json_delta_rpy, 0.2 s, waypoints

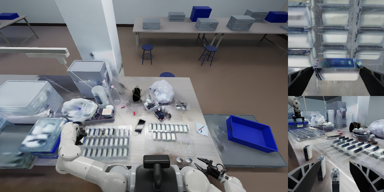R 147 -388 124, 60 78 -16, 79 -61 -3, 50. L 322 633 122, 1 0 -100, -100 -5 -1, 73. Camera -46 59 1202, 64 0 -76, 1 -100 0

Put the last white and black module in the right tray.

{"right": {"position": {"x": 0.3, "y": -0.1, "z": 0.0}, "rotation": {"roll": 0.4, "pitch": -0.1, "yaw": 0.0}}, "left": {"position": {"x": 1.2, "y": -0.2, "z": 1.2}, "rotation": {"roll": -0.1, "pitch": -0.3, "yaw": -0.4}, "grip": 0.75}}
